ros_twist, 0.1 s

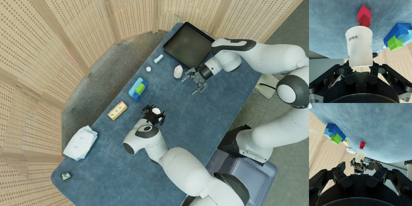R 482 -267 179, 32 87 -39, -92 20 -33, 85. L 549 -70 160, 5 -83 -56, 100 3 5, 46. Camera 398 184 1262, 16 -24 -96, -82 -57 0

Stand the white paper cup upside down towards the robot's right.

right_twist: {linear: {x: 0.000, y: 0.000, z: 0.000}, angular: {x: 0.00, y: 0.00, z: 0.00}}
right_gripper: {position: 0.085}
left_twist: {linear: {x: -0.183, y: -0.177, z: -0.011}, angular: {x: 0.02, y: 0.06, z: -0.19}}
left_gripper: {position: 0.046}
